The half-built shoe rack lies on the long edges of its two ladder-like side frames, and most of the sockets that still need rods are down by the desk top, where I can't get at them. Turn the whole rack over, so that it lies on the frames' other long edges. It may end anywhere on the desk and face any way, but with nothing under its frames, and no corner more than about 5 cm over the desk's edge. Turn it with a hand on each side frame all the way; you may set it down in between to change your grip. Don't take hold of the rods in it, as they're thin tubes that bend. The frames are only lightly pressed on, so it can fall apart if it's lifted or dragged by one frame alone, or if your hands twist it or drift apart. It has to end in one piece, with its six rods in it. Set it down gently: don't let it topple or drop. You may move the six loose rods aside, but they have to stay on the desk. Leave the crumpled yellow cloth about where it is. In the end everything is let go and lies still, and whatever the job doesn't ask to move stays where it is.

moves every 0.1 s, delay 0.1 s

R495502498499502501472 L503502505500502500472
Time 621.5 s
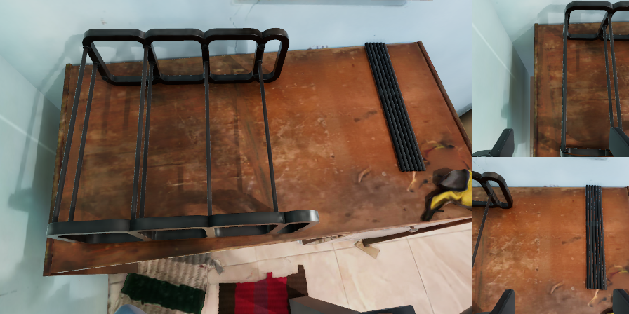C567 R596574307495587549599498514087 L412574284493588547599502512087

R489504497498503502472 L506503510499503500472
R485505495497504502473 L508505514499505501472
R485505495498504502490 L507505514499504501487
R485505495498504502500 L507505514500505501500
R485505496498504502500 L508505515499504500500
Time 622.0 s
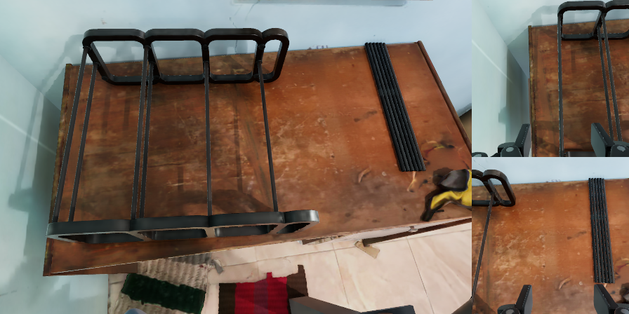C567 R591576305495588547600501509059 L415575289495588547600503506059

R486505496497504502500 L508505515499505500500
R486505496497504501500 L508505514499504501500
R486505495497504502500 L507505514499505501500
R485504495498504502500 L508505514499504501500
R485505495498505502500 L507505514499505500500
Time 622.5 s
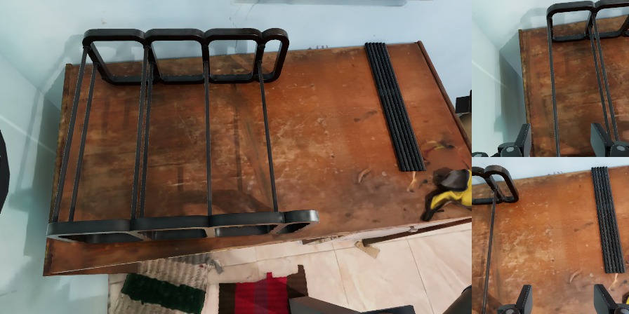C567 R584578303495590544600504503059 L418578295497589546600504499059

R485505495497505502500 L508504514500505501500
R486506496497505502500 L507504514499505501500
R485505496497504502500 L508504515499505501500
R484505496498504502500 L508505515499504500500
R487505496498504502500 L507504513500504500500
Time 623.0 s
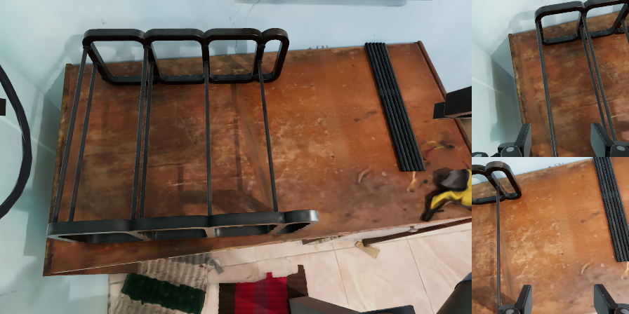C567 R577580301495591541600508495059 L421580302500589545600504492059

R487505496498504502500 L507504512499504501500
R487505496497504502500 L507504513499505501500
R485506495497504502500 L508505515499505501500
R485506495497504502500 L507505515500505501500
R485505495497504502500 L508504514499505501500
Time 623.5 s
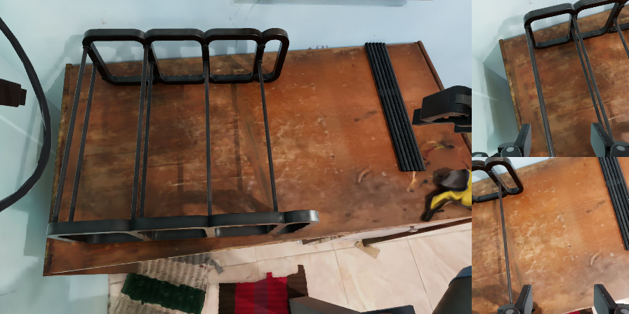C567 R571583299494592538599511488059 L425582307502590543599505485059

R485506496497505502500 L508504514499505501500
R485506496497505502500 L508504514499505500500
R486504496498504502500 L507505513500504500500
R487505495497504502500 L507504513499505501500
R486506495497504502500 L507504513499505501500
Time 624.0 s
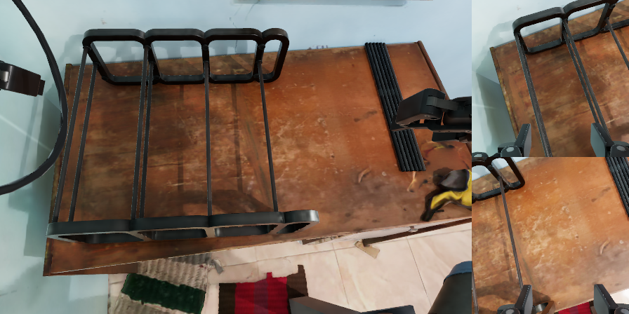C567 R565585298494594535597514481059 L428584313504591542597506478059

R485507495497505502500 L508505514499505501500
R485506496497504502500 L508506514500505500500
R485506496497505502500 L508505515499505501500
R485506496497505502500 L507505515499506501500
R484505495497505503500 L508505514499505501500
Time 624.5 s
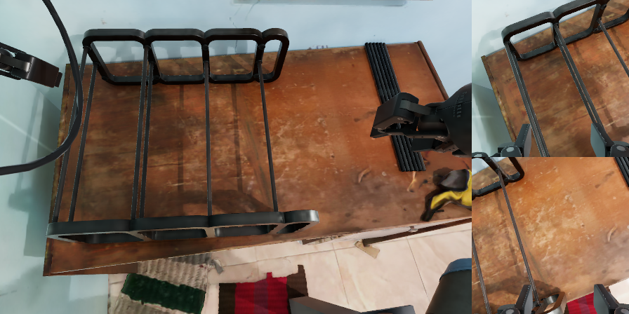C567 R558588296493595531595516473059 L431587319507591540595506470059

R488504496498503502500 L506504511500504500500
R487505497498503502500 L507503511500504500500
R487505497498504502500 L507504512499505501500
R485506496497505503500 L509506514499506501500
R484506495497505503500 L508506515499505501500
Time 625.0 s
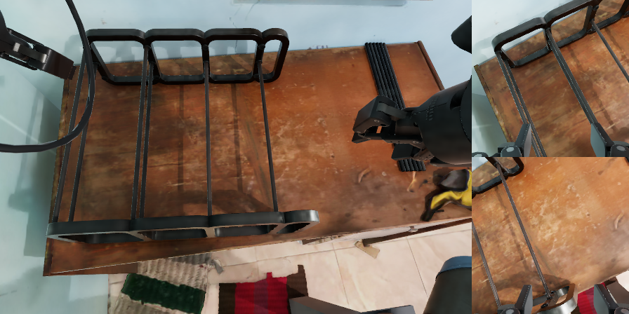C567 R552590294491596528593518467059 L435589325509592539593507463059

R484506496497505503500 L507505515499505501500
R484506496497505503500 L508505515499505501500
R485506496497505503500 L507505514499506501500
R489504497498503501500 L506504509500504500500
R489504497498503501500 L505503509500504500500
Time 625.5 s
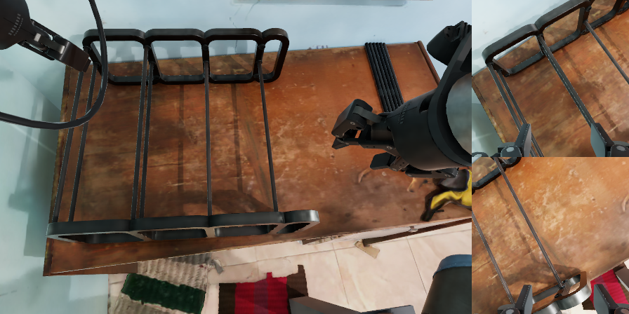C567 R546592292489597524589520459059 L438591331510593537589508456059

R488504497498504502500 L506505510499504500500
R485505496497505503500 L508506514499506501500
R484506496497505503500 L509506514499506501500
R484506496497505503500 L508506514499506501500
R484506496497506503500 L508506514499505501500
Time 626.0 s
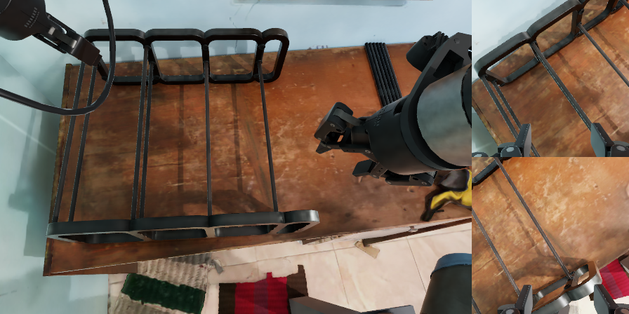C567 R540595290488597521585521452059 L441594336512593535586508449059

R486506496497505502500 L507506513499505501500
R486506496497505502500 L507506513499505501500
R486506496497505503500 L507506513499506501500
R485507496497505503500 L508506513499506501500
R485507496497505503500 L508506513499506501500
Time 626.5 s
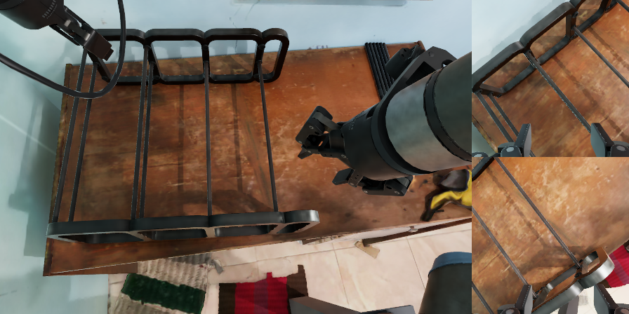C567 R534597288485597517580522444059 L444596342514594532581508442059

R484507496497505503500 L508506514499506501500
R484506496497506503500 L508507514499506501500
R487505496497504502500 L507506511499505500500
R488505496497504502500 L506506511499505500500
R487506496497504503500 L507506512499505500500
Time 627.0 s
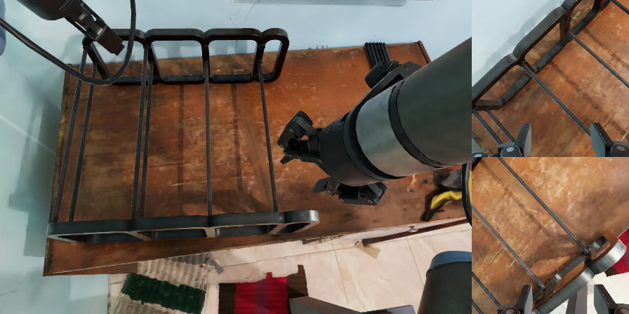C567 R528600286483598514575522437059 L447599347515594530576508435059

R485507496497506503500 L508507514499506501500
R484507496497506503500 L508507513499506501500
R485507496497506503500 L508507513498506501500
R484507496497506503500 L508507513498506501500
R489505497498504502500 L506505510499505501500
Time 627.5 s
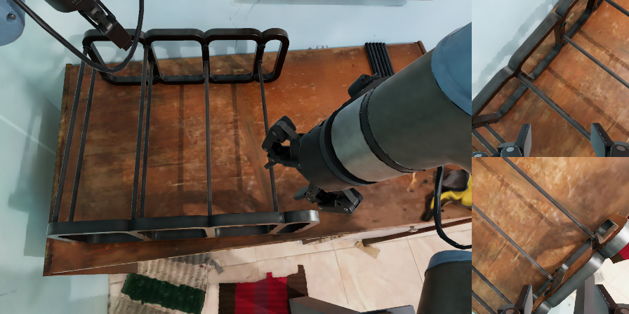C567 R522603284480597511568522430059 L450602353517595526570508429059

R489505497497504502500 L505505509500505501500
R489505496497504503500 L506506510499505501500
R485507496496506503500 L508507514499506501500
R485507496497506503500 L508508514498507501500
R485508496497506503500 L508508513499507501500
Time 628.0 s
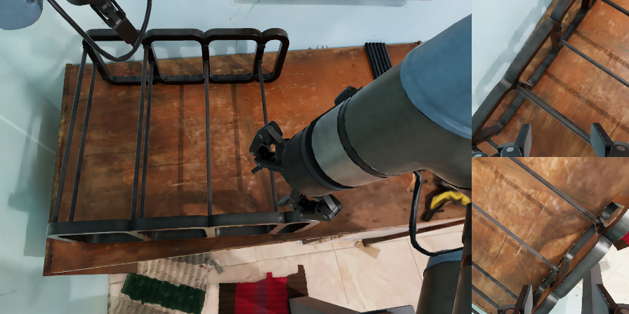C567 R516605283477597508562521424059 L453604358517596524563508423059

R486507496497505503500 L507507512499506500500
R486507496496506503500 L507507512499506500500
R485507496496506503500 L507507513499506501500
R485508495496506504500 L509508513498507501500
R485508496497506504500 L508509513499507501500
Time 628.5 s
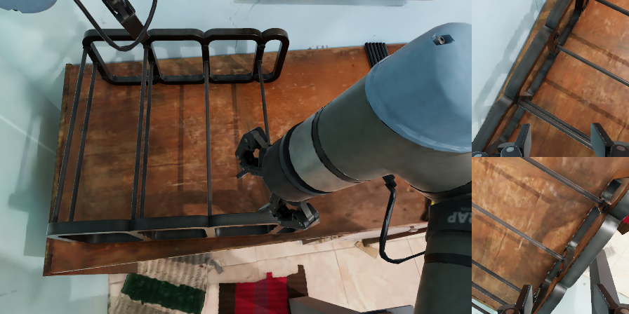C567 R510609281473596505553519418059 L456607364519596520555507417059

R485508496497506503500 L508509513498507501500
R487506497497505502500 L507507511499506501500
R487506496496505503500 L507506511499506501500
R487507496496506504500 L506508511499507501500
R486508496496507504500 L508509513499507501500
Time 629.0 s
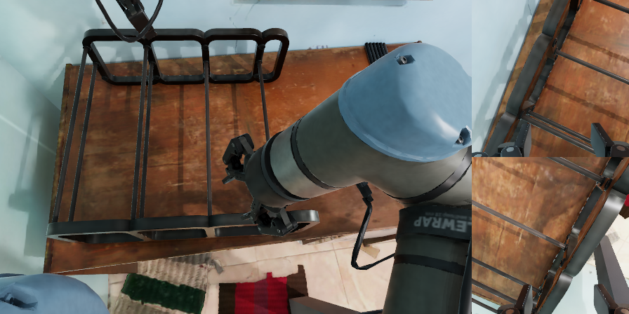C567 R504612279468595502545517412059 L459611369519597517546506412059

R486508496496507503500 L508509513498507501500
R486508496496507503500 L508509513498507501500
R489506497497505502500 L505507509499506501500
R489506497497505503500 L505507509499506501500
R488507497497505503500 L506507510499506501500
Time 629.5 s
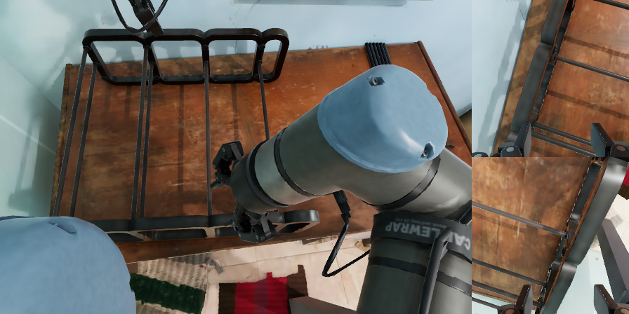C567 R498615278464593500535514407059 L462614374519597513537505407059

R486509496496507504500 L508509513498507501500
R486509496496507503500 L508510512499507501500
R486508496496507504500 L507509512499507501500
R490505497498504502500 L505506508499505500500
R492505497498504502500 L504506507499505500500
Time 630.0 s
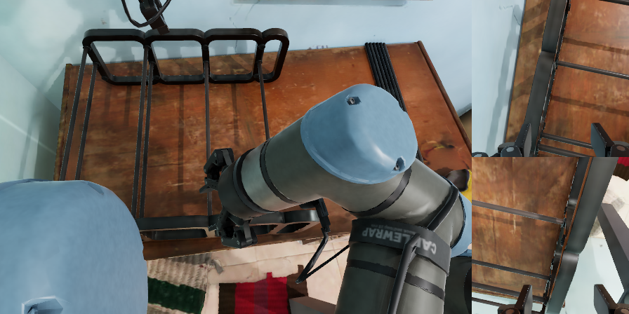C567 R493619276459591499525510404059 L464617379519598509527504404059

R492505498498504502500 L505506506499505500500
R490506498497505503500 L505507509499506501500
R491506497497504503500 L505507508499505501500
R492505497497504502500 L504507507499505501500
R492505498497504502500 L504506506499504501500
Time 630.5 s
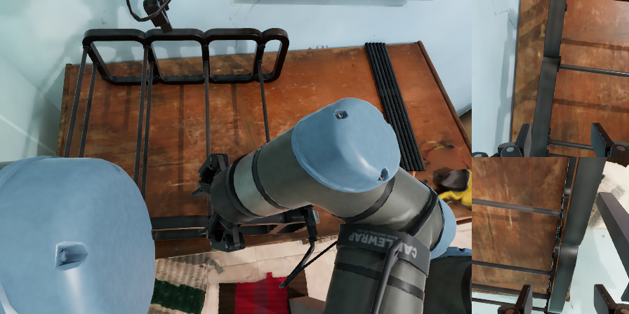C567 R489621275456590498519507402059 L466620382519598506520503402059

R493504498498504502500 L504505506499504501500
R494504498498503502500 L504505505499503500500
R495503498 L503504504499503500500
R495503499499502501500 L503503504
R496502499499503501500 L503503504499503501500
